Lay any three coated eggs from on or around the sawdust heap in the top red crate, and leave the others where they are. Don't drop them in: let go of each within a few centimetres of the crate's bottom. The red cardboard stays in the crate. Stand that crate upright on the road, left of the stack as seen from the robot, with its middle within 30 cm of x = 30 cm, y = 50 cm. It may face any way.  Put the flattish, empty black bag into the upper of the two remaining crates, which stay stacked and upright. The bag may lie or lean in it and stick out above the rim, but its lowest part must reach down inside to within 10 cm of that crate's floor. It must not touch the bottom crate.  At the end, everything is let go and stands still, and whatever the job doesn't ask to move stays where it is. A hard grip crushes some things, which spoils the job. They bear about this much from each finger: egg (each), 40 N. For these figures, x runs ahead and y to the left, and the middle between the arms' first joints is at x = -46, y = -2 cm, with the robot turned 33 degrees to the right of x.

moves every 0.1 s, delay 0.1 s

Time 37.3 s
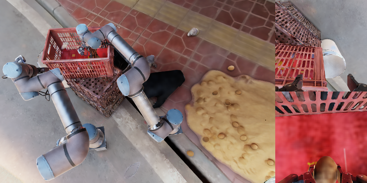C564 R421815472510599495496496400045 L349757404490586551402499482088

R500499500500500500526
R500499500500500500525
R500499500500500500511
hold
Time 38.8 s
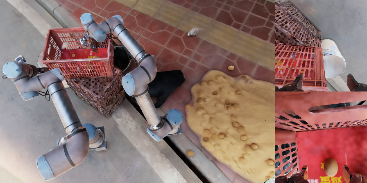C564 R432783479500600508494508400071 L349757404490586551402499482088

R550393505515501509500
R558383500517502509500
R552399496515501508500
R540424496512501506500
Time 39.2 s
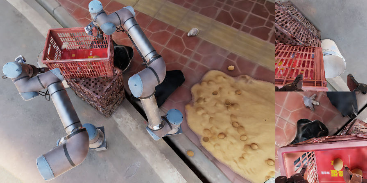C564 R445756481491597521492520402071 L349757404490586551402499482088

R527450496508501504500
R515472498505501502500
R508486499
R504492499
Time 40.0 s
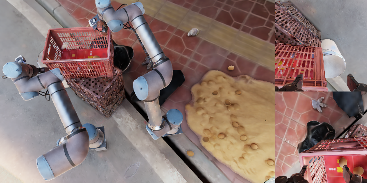C564 R452743480488595528490527404071 L349757404490586551402499482088

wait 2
R502503504
R512509515499505500500
R527517533498511501500
R548529555497519502500
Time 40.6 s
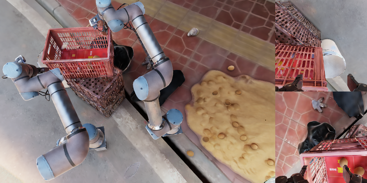C564 R453743482489595528488527404071 L349757404490586551402499482088

R573542576496527503500
R600554594495535504500
R585546577496529503500
R608555585495535504500
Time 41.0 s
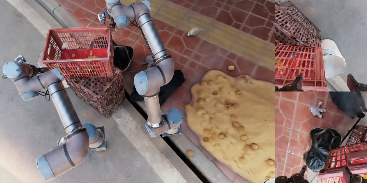C564 R470753502493596527465523409071 L349757404490586551402499482088

R582542562497526503500
R613554573496534503500
R589542555497526502500
R627557566496536504500
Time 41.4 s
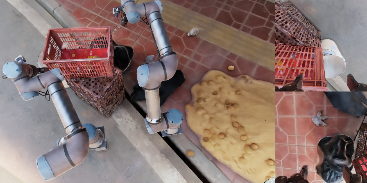C564 R493764520497597526443520420071 L349757404490586551402499482088

R601545549497528503500
R642561556496539504500
R612549541497530503500
R656566544496541505500
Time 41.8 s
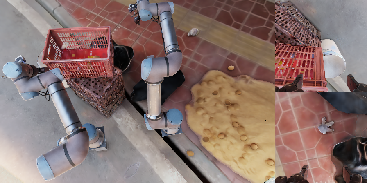C564 R521776534501597523423516439071 L349757404490586551402499482088

R623552531497532504500
R593540521498524503500
R632554518497533504500
R604543512498526503500
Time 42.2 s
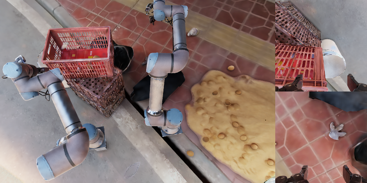C564 R549787543504598520409512460071 L349757404490586551402499482088

R661566507497539504500
R629554502498532504500
R599542500498524503500
R637557487498534504500
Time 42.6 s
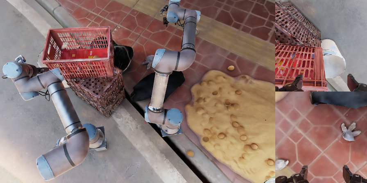C564 R582800546506598517401509487071 L349757404490586551402499482088

R607545488498527503500
R662567469498541505500
R629555472498533504500
R598543476498525503500
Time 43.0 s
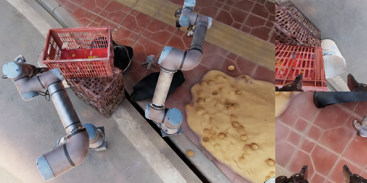C564 R613812543508599514401506514071 L349757404490586551402499482088

R631558456498534504500
R601546463498527503500
R648567434498540505500
R616554445499532504500
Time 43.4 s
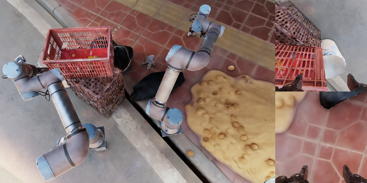C564 R641824536508599510407504538071 L349757404490586551402499482088

R587541456499524503500
R612555432499533504500
R586543445499526503500
R622562410499538504500
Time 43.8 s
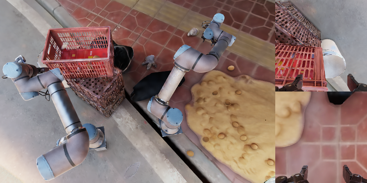C564 R668836523507599507420502560071 L349757404490586551402499482088

R595550426499530503500
R616564396499539504500
R587550418499530503500
R600561392499538504500
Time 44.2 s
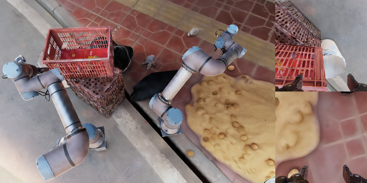C564 R695849504507600504441500580071 L349757404490586551402499482088

R574547416499529503500
R583557392499535504500
R561544417499526503500
R566551397500531504500
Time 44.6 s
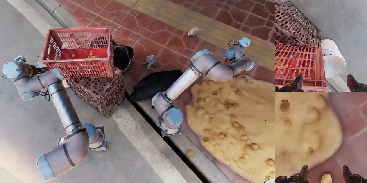C564 R716861482505600502464500593071 L349757404490586551402499482088

R548539421500524503500
R551545406500528503500
R549547399500529503500
R546547396500530504500
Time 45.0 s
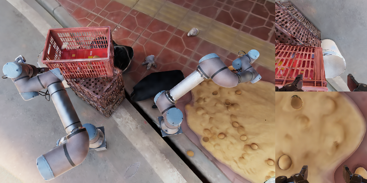C564 R730870461503600501486499599071 L349757404490586551402499482088

R539543404500527503500
R528534426500521503500
R517523451500514502500
R509515471500508501500
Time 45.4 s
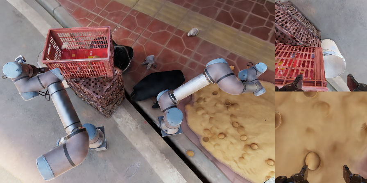C564 R740879440501600501508499600071 L349757404490586551402499482088

R504509485500504501500
R501506493
R500504497
R499503499
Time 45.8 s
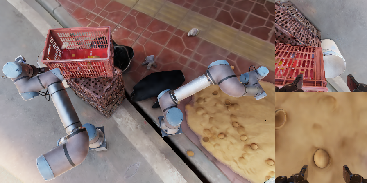C564 R741881436500600501511499599071 L349757404490586551402499482088

R499503500
R499502500
hold
hold
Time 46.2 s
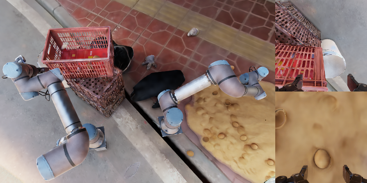C564 R741882436500600501511499599071 L349757404490586551402499482088

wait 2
R499517499500494500500
R496550497500484500500
R494566496500479500500
R495558496500481500500
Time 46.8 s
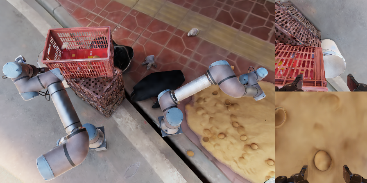C564 R740888436500600501504499600071 L349757404490586551402499482088

R496542497500487500500
R498524498500492499500
R499512499500496499500
R500505499
